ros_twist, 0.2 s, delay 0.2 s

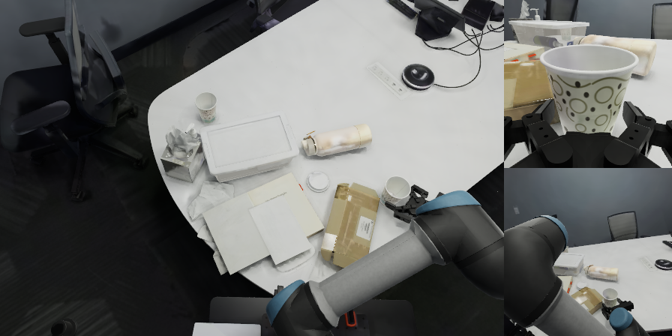R 567 -352 50, 63 74 -25, 76 -65 0, 81. Camera 31 171 1310, 46 -1 -89, -1 -100 0

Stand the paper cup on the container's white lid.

twist: {linear: {x: 0.000, y: 0.000, z: 0.002}, angular: {x: 0.00, y: 0.00, z: 0.00}}
gripper: {position: 0.077}
